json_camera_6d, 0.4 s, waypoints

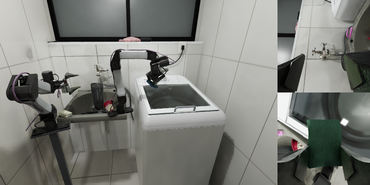R 110 -79 1057, 18 53 83, 55 65 -53, 64. L -457 -84 994, 91 -16 38, 1 93 36, 87. Camera 535, 0 -93 -38
{"right": {"position": [0.110, -0.079, 1.057], "rotation": [0.817, -0.550, 0.172, 0.547, 0.648, -0.529], "gripper": 0.064}, "left": {"position": [-0.457, -0.084, 0.994], "rotation": [0.412, 0.329, -0.850, 0.009, 0.931, 0.364], "gripper": 0.087}}

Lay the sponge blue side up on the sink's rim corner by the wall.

{"right": {"position": [0.021, -0.085, 1.083], "rotation": [0.823, -0.448, 0.348, 0.560, 0.744, -0.365], "gripper": 0.024}, "left": {"position": [-0.457, -0.084, 0.994], "rotation": [0.411, 0.330, -0.850, 0.009, 0.931, 0.365], "gripper": 0.087}}
